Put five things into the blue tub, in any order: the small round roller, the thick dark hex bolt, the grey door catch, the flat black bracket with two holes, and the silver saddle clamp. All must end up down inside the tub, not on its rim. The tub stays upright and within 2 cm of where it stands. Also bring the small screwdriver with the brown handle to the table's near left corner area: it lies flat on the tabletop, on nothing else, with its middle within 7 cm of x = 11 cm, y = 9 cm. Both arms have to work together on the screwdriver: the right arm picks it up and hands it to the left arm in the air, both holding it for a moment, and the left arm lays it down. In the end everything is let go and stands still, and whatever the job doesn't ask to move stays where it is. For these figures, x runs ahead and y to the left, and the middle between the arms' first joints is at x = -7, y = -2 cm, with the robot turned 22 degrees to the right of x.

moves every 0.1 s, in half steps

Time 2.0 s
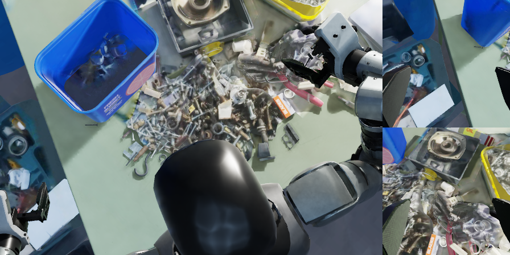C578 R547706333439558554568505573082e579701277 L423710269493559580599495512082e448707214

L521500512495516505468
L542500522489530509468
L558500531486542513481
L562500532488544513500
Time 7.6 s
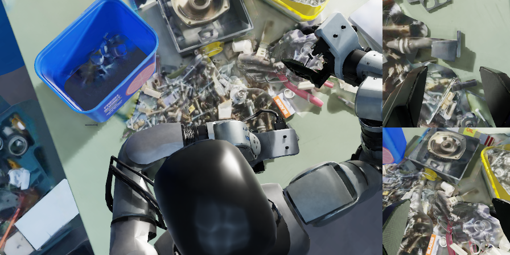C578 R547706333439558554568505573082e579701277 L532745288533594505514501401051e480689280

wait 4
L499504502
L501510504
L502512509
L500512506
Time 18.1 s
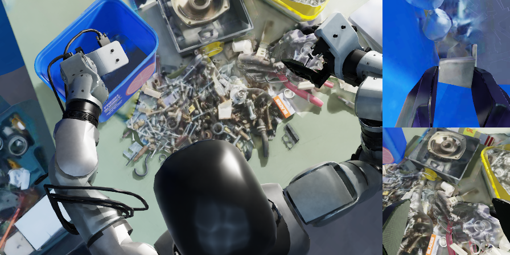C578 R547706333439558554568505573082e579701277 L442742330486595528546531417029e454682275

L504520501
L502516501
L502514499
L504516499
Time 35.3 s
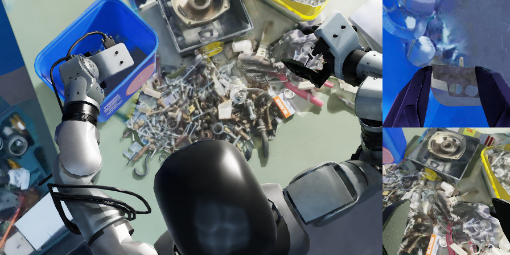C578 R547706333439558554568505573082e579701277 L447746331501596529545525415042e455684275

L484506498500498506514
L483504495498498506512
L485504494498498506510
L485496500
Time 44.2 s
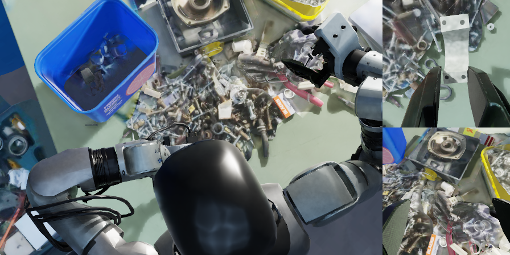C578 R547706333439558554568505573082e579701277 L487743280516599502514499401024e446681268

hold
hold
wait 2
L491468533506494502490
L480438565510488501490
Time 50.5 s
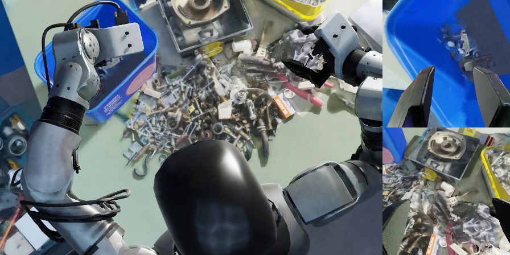C578 R547706333439558554568505573082e579701277 L458711333507593536515535408037e448667270

L558490472494530507500e495500496
L559492475496526505500
L564494472496526505500
L564496472496528505500
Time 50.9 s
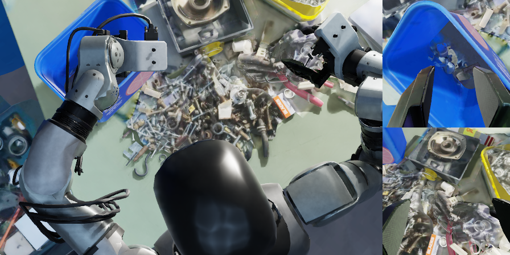C578 R547706333439558554568505573082e579701277 L468710328509595531496532405037e448666270

L564500470495530505500
L568506465494532507500
L559506469495528505500
L554514461495528505500
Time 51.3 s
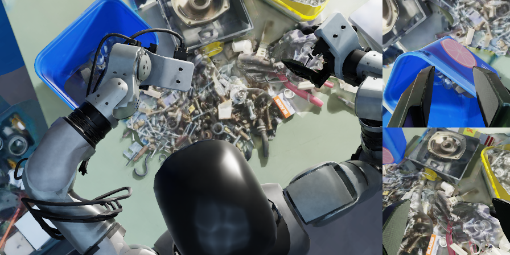C578 R547706333439558554568505573082e579701277 L479712322511596526478527406037e450665271

L554522457494532507500
L548520462496528505500
L542526460496528505500e502518507
L540534453494530507500e500524506
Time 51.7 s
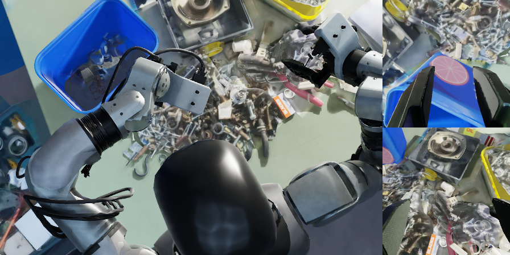C578 R547706333439558554568505573082e579701277 L486717314510598520461522411037e450666272

L539532457495528505500
L539532457496530505500
L539540451496530505500
L534538453496528505500
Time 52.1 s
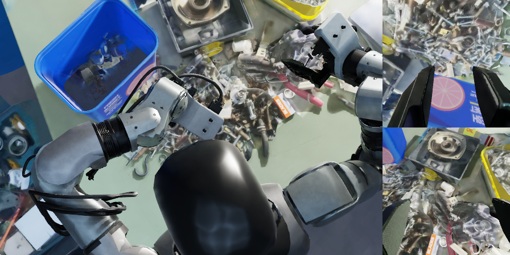C578 R547706333439558554568505573082e579701277 L492723306509599514444517419037e452669273

L534540451495528505500
L537542450494530507500
L534540453495528505500
L532540453495528505500
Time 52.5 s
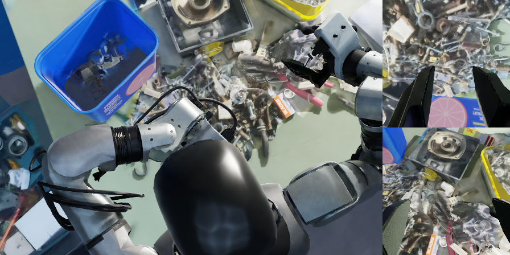C578 R547706333439558554568505573082e579701277 L498730298507599509430512429037e455672276

L535544450494530507500
L534540451495528505500
L532540453495528505500
L532540453495526505500
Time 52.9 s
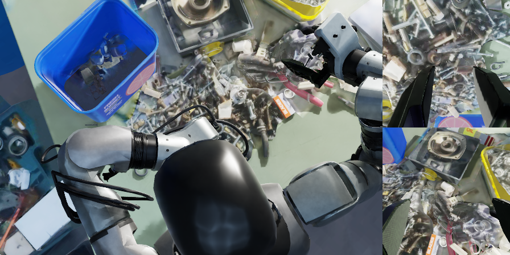C578 R547706333439558554568505573082e579701277 L504737289504600505418506443037e460675278

L532538453495526505500e534536512
L519524470495516503500e517528505
L515518475497512503500
L517518478498514501500
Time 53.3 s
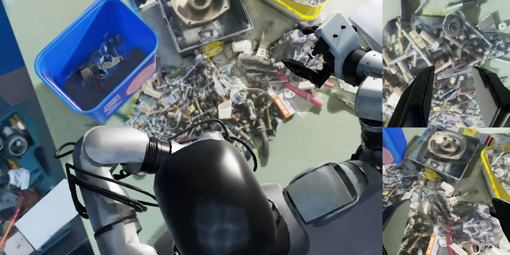C578 R547706333439558554568505573082e579701277 L507742284502600502412503452037e464679280

L519520476496512501500
L514516479496510501500
L514514481498508501500
L511512484498508499500
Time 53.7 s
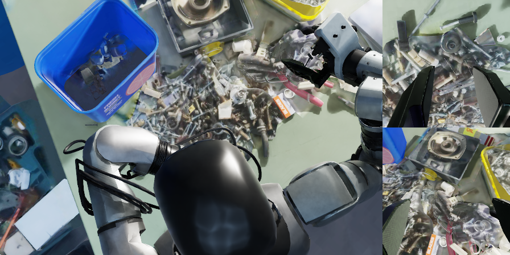C578 R547706333439558554568505573082e579701277 L509745281500600501409500459037e467681281

L512510487498506499500
L512508487496506499500
L512508487496506499500
L510508486496504499500
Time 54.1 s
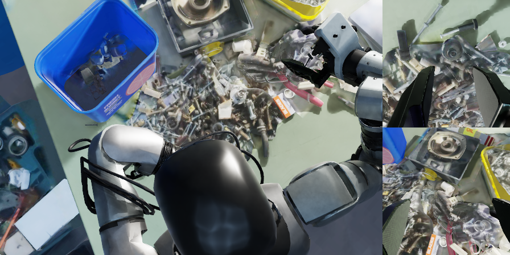C578 R547706333439558554568505573082e579701277 L510746280499600500408499462037e469682281

L510506488
L507504490
L506502493
L505502495
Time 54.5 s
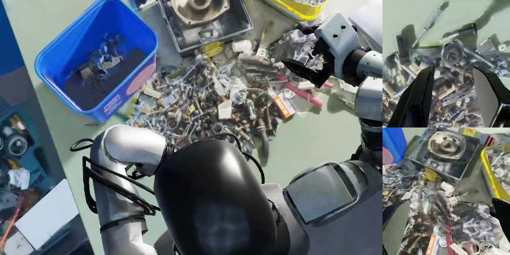C578 R547706333439558554568505573082e579701277 L510747279498600500407499462037e470683281

L506500493
L506500493
L505500495
L505500495
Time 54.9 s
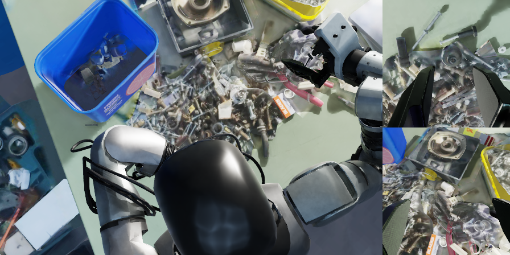C578 R547706333439558554568505573082e579701277 L511747278499600499407499462037e470683281

L504498499
hold
hold
hold
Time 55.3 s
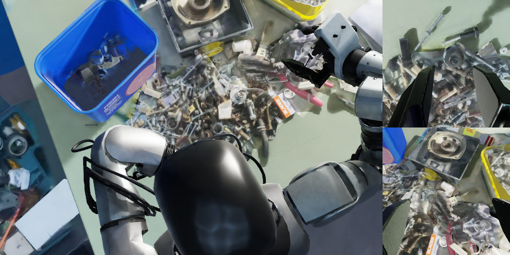C578 R547706333439558554568505573082e579701277 L511747278500600499407499462037e470683281

hold
L499520498
L497538497
L494544500
L495534503
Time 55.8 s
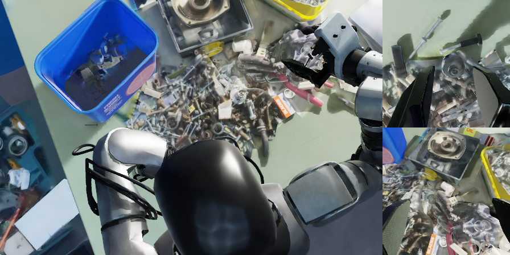C578 R547706333439558554568505573082e579701277 L511752278500600499408500462037e470686280

L497522503
L498512501
L498506501500502500463
L498504499500502500463
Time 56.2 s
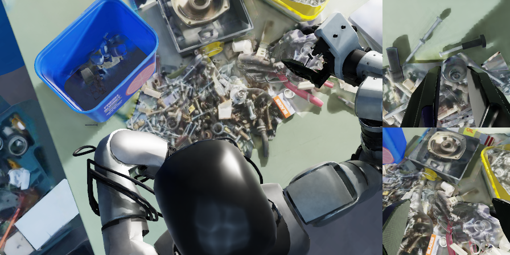C578 R547706333439558554568505573082e579701277 L511754278500600499407500462024e471687280

L498504499499502502476
L498504499499502502476
L498504499499500502476
L498488499
